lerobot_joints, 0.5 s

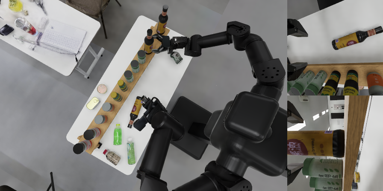R joints -48 -57 86 -77 108 37 -9, 596 -264 230, 83 55 0, -55 83 -1, 86. L joints -118 41 -116 -129 -113 -54 12, 418 85 288, 32 -25 -91, 93 -11 36, 59. Camera 397 176 1124, 7 -12 -99, -86 -51 0
{"right_j1.pos": -48.4, "right_j2.pos": -56.9, "right_j3.pos": 85.9, "right_j4.pos": -76.7, "right_j5.pos": 107.6, "right_j6.pos": 37.3, "right_j7.pos": -9.2, "right_grip.pos": 81, "left_j1.pos": -118.4, "left_j2.pos": 41.5, "left_j3.pos": -116.2, "left_j4.pos": -129.4, "left_j5.pos": -113.0, "left_j6.pos": -54.5, "left_j7.pos": 11.8, "left_grip.pos": 55}

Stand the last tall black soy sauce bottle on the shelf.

{"right_j1.pos": -45.6, "right_j2.pos": -63.9, "right_j3.pos": 87.3, "right_j4.pos": -87.9, "right_j5.pos": 107.8, "right_j6.pos": 37.7, "right_j7.pos": -3.3, "right_grip.pos": 81, "left_j1.pos": -115.8, "left_j2.pos": 59.2, "left_j3.pos": -127.1, "left_j4.pos": -130.5, "left_j5.pos": -129.4, "left_j6.pos": -39.7, "left_j7.pos": 19.7, "left_grip.pos": 55}
